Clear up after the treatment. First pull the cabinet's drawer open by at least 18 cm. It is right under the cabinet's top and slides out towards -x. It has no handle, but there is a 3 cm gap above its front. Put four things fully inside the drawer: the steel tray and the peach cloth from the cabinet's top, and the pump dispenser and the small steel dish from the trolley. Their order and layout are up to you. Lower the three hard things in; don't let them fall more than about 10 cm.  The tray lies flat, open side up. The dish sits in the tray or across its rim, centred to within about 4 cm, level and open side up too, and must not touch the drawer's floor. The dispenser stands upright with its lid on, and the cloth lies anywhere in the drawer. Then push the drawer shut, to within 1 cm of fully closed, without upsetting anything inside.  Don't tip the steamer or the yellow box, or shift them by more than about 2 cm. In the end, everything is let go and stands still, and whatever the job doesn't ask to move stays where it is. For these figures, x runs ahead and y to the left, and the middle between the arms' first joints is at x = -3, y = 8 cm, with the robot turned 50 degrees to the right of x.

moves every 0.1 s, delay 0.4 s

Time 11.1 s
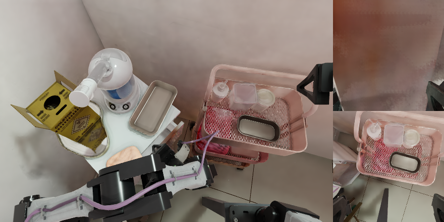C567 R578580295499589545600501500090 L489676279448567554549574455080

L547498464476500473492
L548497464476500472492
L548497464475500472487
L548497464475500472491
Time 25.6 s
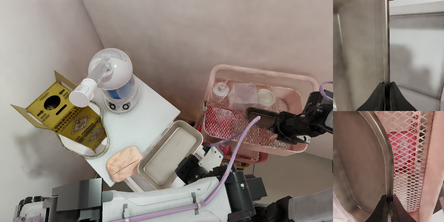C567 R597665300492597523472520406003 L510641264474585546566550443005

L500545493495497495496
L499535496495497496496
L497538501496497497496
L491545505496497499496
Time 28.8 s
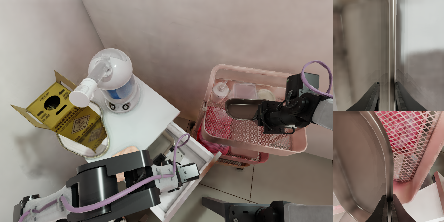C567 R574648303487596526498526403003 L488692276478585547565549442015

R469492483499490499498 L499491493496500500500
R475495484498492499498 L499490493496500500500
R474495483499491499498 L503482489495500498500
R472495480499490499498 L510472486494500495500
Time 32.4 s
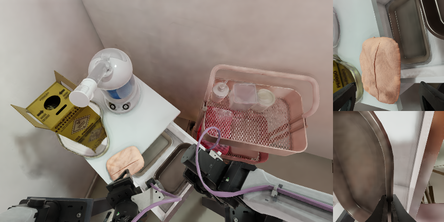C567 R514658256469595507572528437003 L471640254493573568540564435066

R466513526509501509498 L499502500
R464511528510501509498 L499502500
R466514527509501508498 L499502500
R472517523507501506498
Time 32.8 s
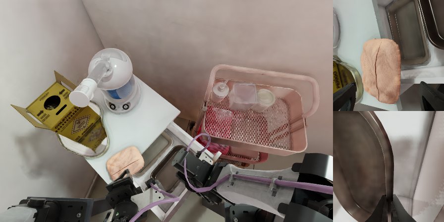C567 R510670257470595507572528437003 L471640254494573568540564434066

R475518521507500505498
R477515520507501505498
R478515520507501505498
R481514518507501504498
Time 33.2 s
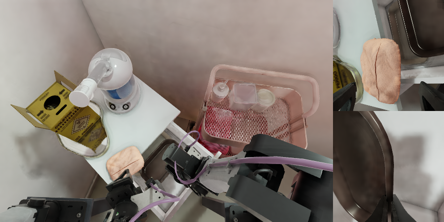C567 R499675264463592512570536438003 L471640254494573568540564434066

R487511514506501503498
R490509512505501502498
R492508510505500502498
R493509509504500502498
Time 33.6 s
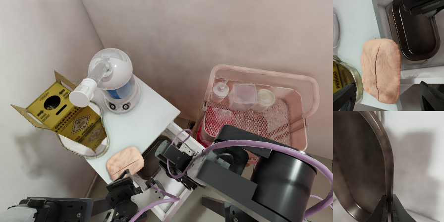C567 R492680269460590515568541439003 L471640254494573568540564434066

R494509508504500501498
R494509508504500501498
R494509508504500501498
R495509508504500501498
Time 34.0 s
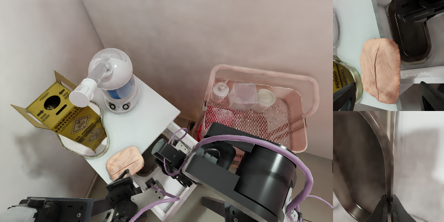C567 R489682272457589517567544440003 L471640254494573568540564434066

R498507506504500501498
R500506505504500500498
R501505504503500500498
R502505504503500500498
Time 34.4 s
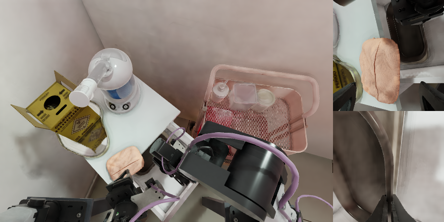C567 R486683273456588518566545440003 L471640253494574567540564434066

R502505504503500500498
R502505503503500500498
R502504502
R502503502
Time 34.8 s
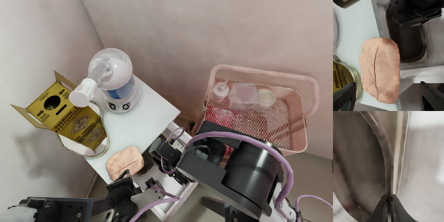C567 R486684274456588518566546440003 L471640253494574567540564434066

R502501501
R502501500
R503501498
R503502498
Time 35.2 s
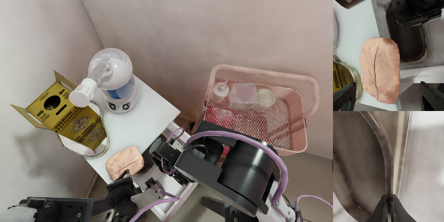C567 R486685274456588519566547441003 L471640253494574567540564434066

R502501498
hold
hold
hold
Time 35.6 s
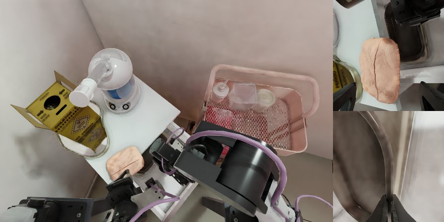C567 R485685275455587521566548442003 L471640253494574567540564434066

R497507502500502500498
R494513504500503500498
R491517506501504501498
R488516508501505502498
R487511507502504503498
R491511504502502502498
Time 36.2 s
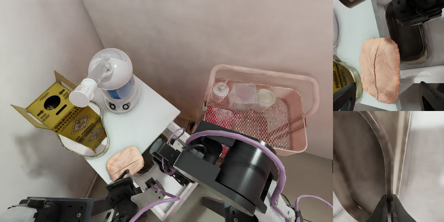C567 R486686275456588521566547442003 L471640253494574567540564434066

R493506501
R495504499
R495500499500501501514
R494498499499501501509
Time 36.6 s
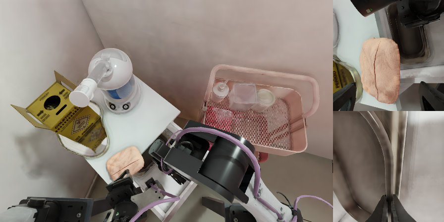C567 R485692277457587523564547440003 L471640253494574567540564434066

R495498499499501501507 L499502501503501502500
R498500496 L499504502506501504500
R499494495 L498507504513502507500
R501488493498500499500 L498508506518502509500
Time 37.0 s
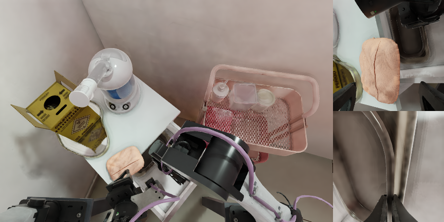C567 R484693277456587524563549440009 L471640253494574567540564434066

R504480491497500498500 L499507509523503510500
R506473489496500497500 L500504511525503510500
R507464487496500497515 L501501512524503508500
R508458486495500497515 L501499513523504508500
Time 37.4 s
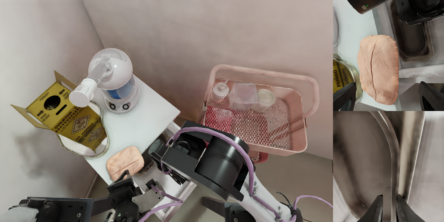C567 R484693278456586525563549440012 L470644253490570571536569437066

R509467486495500496509 L501495511518503505500
R514469488494500495500 L498496516513503503500
R521470487493499493500 L495498521508503501500
R523475487492499493500 L494498520506503501500
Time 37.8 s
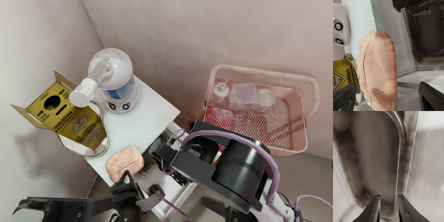C567 R486685276457587524564547439022 L468650255483552584524584452066

R526473492492498494500 L498504515504502501500
R531474497492498494500 L506507507503503499500
R534476496492497493500 L507509504502504500500
R534473497492496493500 L505512503502503501500
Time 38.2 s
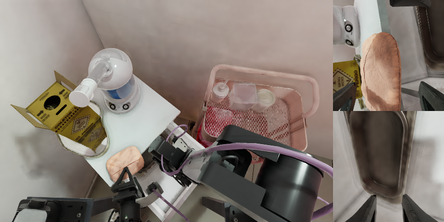C567 R488674274459589522565545438026 L465651260482542589521590462066

R534472497492495493500 L504514502502502501500
R531476495492495494500 L503513502502502501500
R529476502492498495507 L503507502501501500485
R528476510493500495507 L504503501499500498485
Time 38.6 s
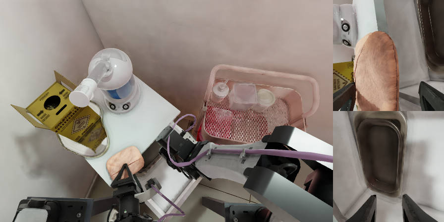C567 R496665278463591520565541436026 L465655262483541590521590463066

R521479509494500497505 L503504500497499497491
R519482516496505497519 L503503499496498496472
R518485520497508497519 L502501500495497496472
R516486524498510498511 L502502499494496494485
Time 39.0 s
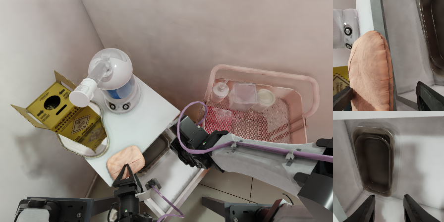C567 R506658280468594516567534434031 L465655263485535592516593467056

R517487530499513498520 L502505498492495494489
R520491532499515497520 L502503497493496494490
R521494532498516496511 L501502497493496495494
R524496533498517496519 L500501496493496496482
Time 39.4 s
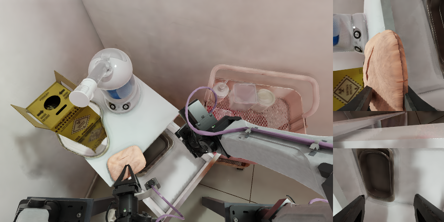C567 R512654288472595516563531429051 L465652264487532594513594470026

R527497533499518496519 L501499496494496496482
R527497532499518496511 L501497496494496497484
R529499531499518496500 L500498496495496497484
R530499531499519496500 L500498497496497498484
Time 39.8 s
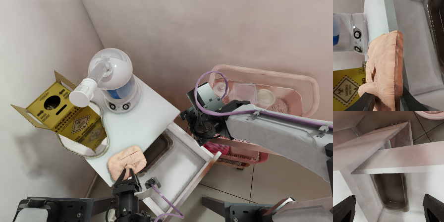C567 R518651299476595522552532421075 L465651264487533593515594469017

R532500531499519496500 L500498497496497498490
R534501529499519496500 L502494497496497498490
R535502528499519496500 L503489497496497498490
R536503527499518497500 L505485497496497498490
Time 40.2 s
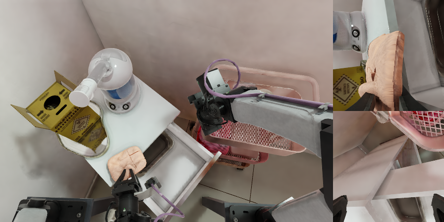C567 R526651311483595527538532413089 L465651264486536592517593467017

R526502518499514497500 L505485498497498499490
R524503519499513497500 L506484499497496499490
R525504523499513497500 L505483499497494499490
R528505529500515498500 L506481500496493499490
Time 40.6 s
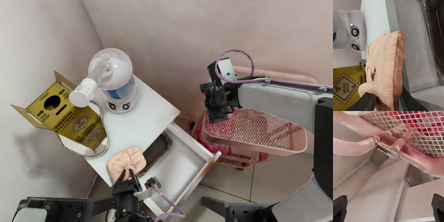C567 R536652321490595530525532408089 L465651264486537592518592466017

R525504522500512498500 L504482500496494499490
R522507523499510498500 L503482500495492499490
R516508527499507498500 L503483500494490498490
R512510531499506499500 L505483499493489498490
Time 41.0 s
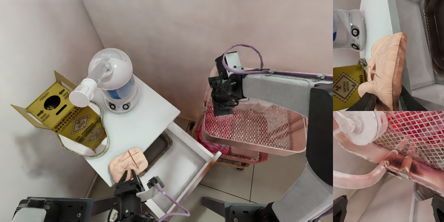C567 R545654330497595532511532406089 L468648263483541590522590463016

R511508522498505499500 L503484499494490498490
R509507515498504499500 L502483499494489498490
R508506512497503499500 L502482499493489498490
R505506512497502499500 L503482499493489498490
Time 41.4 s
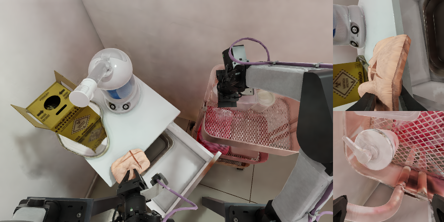C567 R552657339502594534503533406089 L470646263478546586527588461016

R504506510497502500500 L502483499494490498490
R503504503497501500500 L501483498494490499490
R502502499497501499500 L501482498494490499490
R501501497497501499500 L502482499494490498490
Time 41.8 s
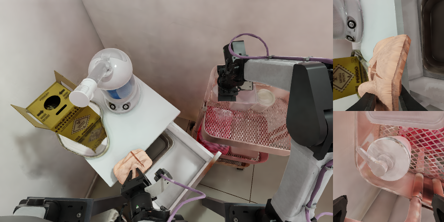C567 R554659346503594534500534406089 L472644263471552581535584458016

R500500497 L500483499494491499490
R502500497 L499484499494491499490
R502500498 L500484498494491499490
R501500498 L499485498496493500490
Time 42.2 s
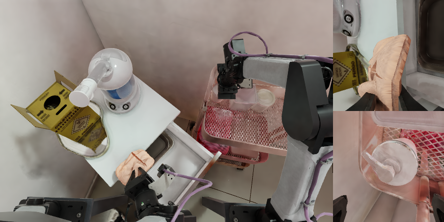C567 R555661348503594534499534406089 L474642262466557574541580457016

R501501498 L498487499497496501490
R501501498 L496489499498498502490
L496489500
L497489501
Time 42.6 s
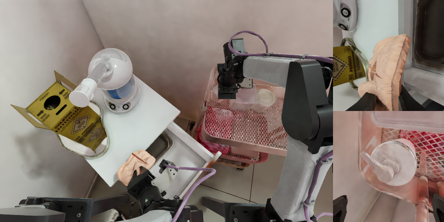C567 R555660348504594533500533406089 L475640262462562569546577456016

L497489501
L498490501
L499492500
L500494500
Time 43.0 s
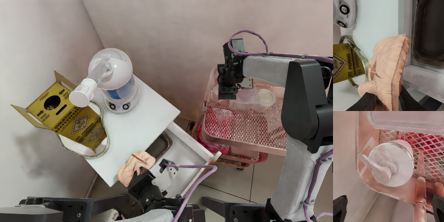C567 R555661347505595531499531405089 L475640262460563566548576456016

L501497500
hold
hold
hold
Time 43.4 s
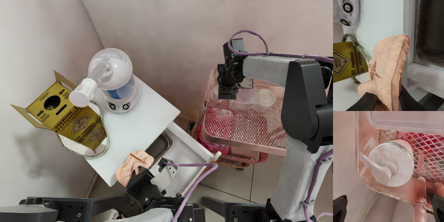C567 R555661347505595531499531405089 L475638262459563566547577456016

hold
hold
hold
hold
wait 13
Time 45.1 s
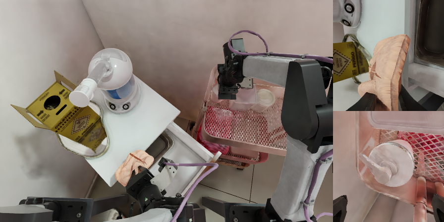C567 R555661347505595531499531405089 L475637262459563566547576456016

hold
hold
hold
hold
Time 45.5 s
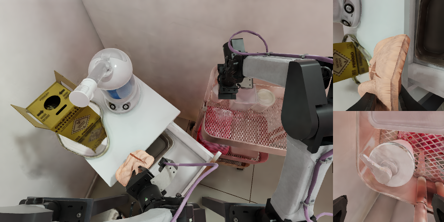C567 R555661348505595532499532405089 L475637262459563566548576456016

hold
R501505500502499503500 L502502499499500497504
R502510500504499505500 L505504498497500495500
R501516501506498507500 L510508496493501489500
R501521500506497509500 L513511494489501485500
R497521504506496509500 L516512492487502480500
R493521507506496509500 L520514491485502478500
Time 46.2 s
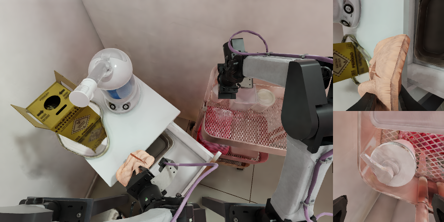C567 R555661348504594533499533406089 L475637262460564566548576456016

R490522506504497508500 L523516490484502477500
R489523504503497508500 L526518490484503477500
R488522502502498508500 L527523489484503476500
R489520501502499508500 L528527488484503475500
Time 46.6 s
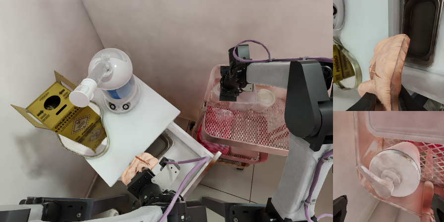C567 R558666350499592539496539408089 L478640260470575559558564449016

R492519500500499506500 L527534489485503477500
R495518499499499503500 L527540490487503478500
R497516498498498502500 L525533492490502482500
R499512499497498500500 L523536493492502484500
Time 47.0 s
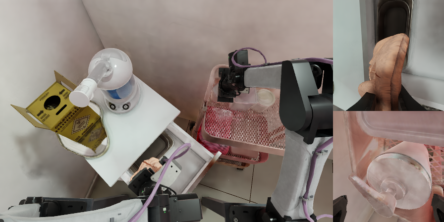C567 R556672352493591542495542409089 L483646258486587547568543440016

R501509502496497499500 L521542494493502486500
R502508501495497497500 L515546494493501489500
R503511496492497496500 L514548494494501490500
R504511493490497495500 L517546494494501489500
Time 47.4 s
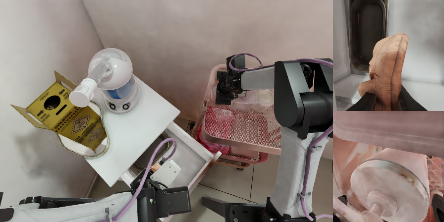C567 R555677352491591541494540409089 L486656256500593536572525436016

R504510492491497496500 L517533495496501489500
R504510491490498495500 L516527495497501490500
R505510490488498494500 L517524494497501491500
R505512491486498494500 L518527492497501492500
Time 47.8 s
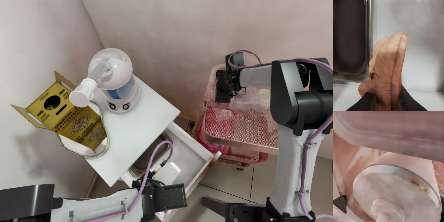C567 R556678354492592538495538408089 L488669254506595530574516434016

R505512491486498493500 L515530490497500494500
R504510492487497494500 L517527489498500494500
R504508493488497493500 L521524489498500493500
R503506493492497495500 L518518491498500493500
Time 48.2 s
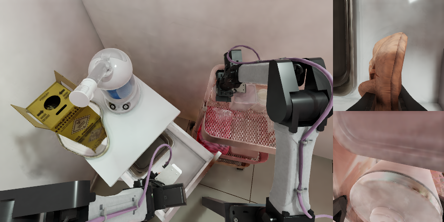C567 R557680355496595531497531405089 L490678253512596527574510434016

R502505494495498496500 L507516494498499496500
R501505493497498497494 L503507496499499497530
R500505493497498498494 L503503496499499497530
R499505493497498498488 L502504496499499498518
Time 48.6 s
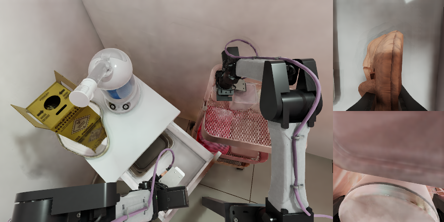C567 R558682354499598520499520402089 L494685251515595526574507433016

R498505493497498499488 L502504496
R498505493497498499488 L502504496
R498505493497498499488 L502504496
R498505494497499499494 L502504497
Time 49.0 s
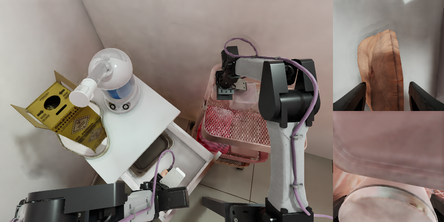C567 R559682354501598519500519402082 L495687251516595525574506433044

R498505495497499500494 L500503498
R499502493499500502494 L499494499
R499500491501501504504 L499484499
R500498489503502506500 L498472499
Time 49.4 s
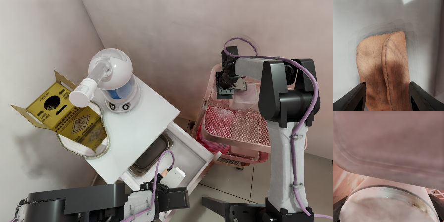C567 R559682354502598519501519402076 L495687250517595525575505434045

R500495488505503508500 L499460499
R500493487505504509500 L501450499
R499490487504504510500 L498448498
R499489491504504509500 L493457497
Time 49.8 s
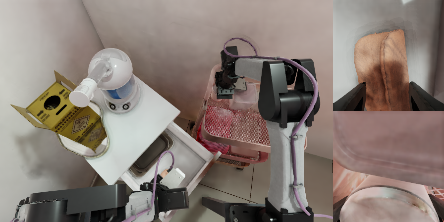C567 R559682354502598520501520402076 L495687250516596525575504434045

R498479489504504509500 L490453496500500503500
R498469487504504509500 L488448496500500504500
R497455486501503506500 L490449497
R496440493501502503500 L494453498
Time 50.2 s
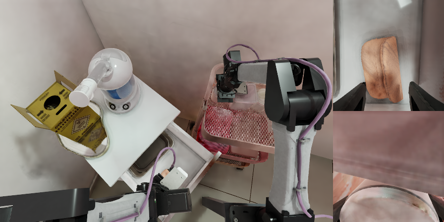C567 R559682351499597525500525403076 L497674250520595525575502434045

R496429504503501500500 L495470499
R498428509504500499500 L493483500
R497437509504500497500 L495490501
R497447508503500497500 L498490501
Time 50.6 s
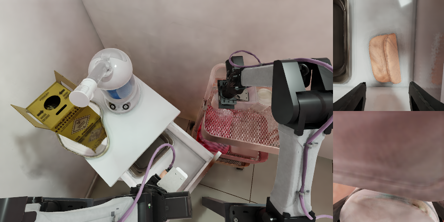C567 R558682343495598520498520402076 L495662248518595524575503434045

R498454505503500497500 L501489502
R500457505503500498500 L502489502
R501457508505501499500 L503489502
R501456511506501499500 L504491502
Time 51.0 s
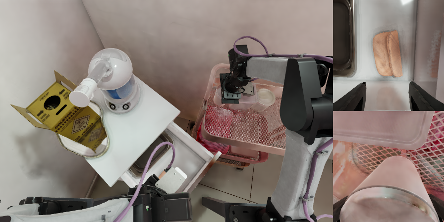C567 R558669342497598517499517402076 L494657248516596524575504434045

R500455513507500499500 L503495502
R499455513507500499500
R499456512507500499500
R499460512508500500500
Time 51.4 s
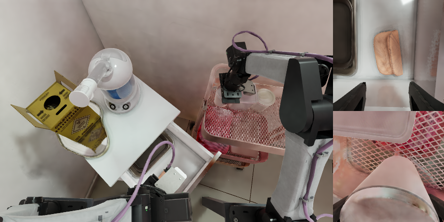C567 R557665339500599512501512401076 L493656248516596524575504434045

R500463512508501500500
R500465513509501500500
R500466513509501500500
R500466514509501501500
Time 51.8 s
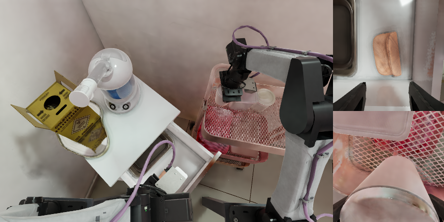C567 R557662339502600510502510400076 L494654248517596524575504434045

R499466514509501501500
R499468514509501501500
R500476512507501501500
R500487507504501501500
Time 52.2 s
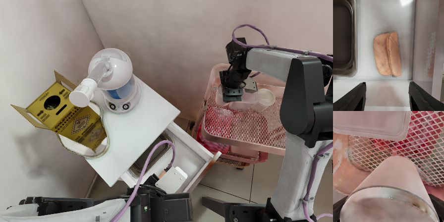C567 R557661339502600509502509400076 L494654248517595525575504434045

R500498502
R501504499
R501505498
R501504499
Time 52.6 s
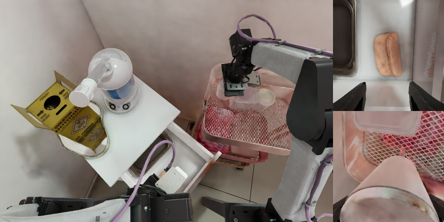C567 R557653342502599517502517401076 L494654248517595525575504434045

R501504499
R500504498
R500504499
R500504499
